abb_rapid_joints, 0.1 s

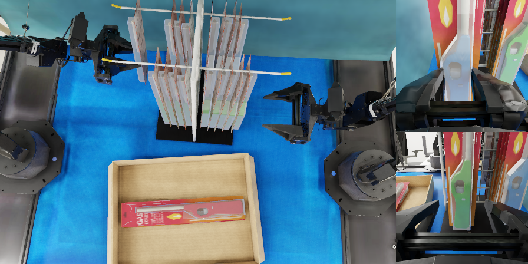R joints -61 10 72 120 86 -173, 136 -184 151, 3 100 1, 100 -3 0, 70. L joints 70 16 46 -104 78 153, 262 163 156, -2 -100 -8, -100 2 0, 36. Camera -141 -16 916, 27 1 -96, 6 -100 1
T_ROB_R: MoveAbsJ [-61.2,9.7,72.4,120.4,86.4,-172.8], vmax, fine, tool0;
T_ROB_R: g_MoveTo 69.6;
T_ROB_L: MoveAbsJ [70.4,15.9,45.9,-103.8,77.7,152.6], vmax, fine, tool0;
T_ROB_L: g_MoveTo 35.9;

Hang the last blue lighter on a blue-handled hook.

T_ROB_R: g_MoveTo 70.2;
T_ROB_L: MoveAbsJ [64.2,19.6,43.4,-111.8,77.5,155.0], vmax, fine, tool0;
T_ROB_L: g_MoveTo 0.0;
